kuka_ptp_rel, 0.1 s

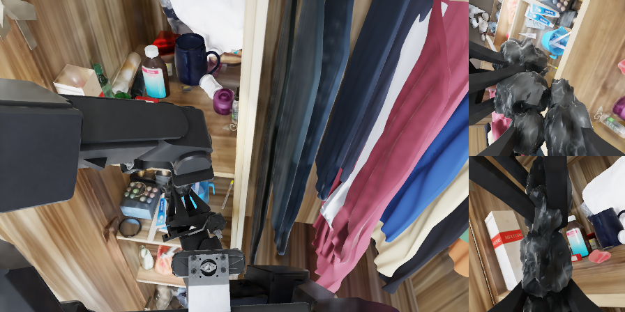R joints -31 -2 81 -127 12 -68 28, 306 62 440, 84 30 46, 47 -82 -33, 24. L joints -11 -176 42 118 -50 7 47, 316 41 498, 43 8 -90, 87 22 44, 41. Camera -85 -9 977, 66 -6 -75, -5 -100 3

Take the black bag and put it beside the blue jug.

R: PTP_REL {A1 0.01, A2 0.00, A3 -0.01, A4 0.00, A5 -0.02, A6 0.09, A7 -0.02}
R: GRIP(0.0)
L: PTP_REL {A1 -0.15, A2 0.04, A3 -0.06, A4 -0.10, A5 0.20, A6 0.23, A7 -0.08}
L: GRIP(80.4)
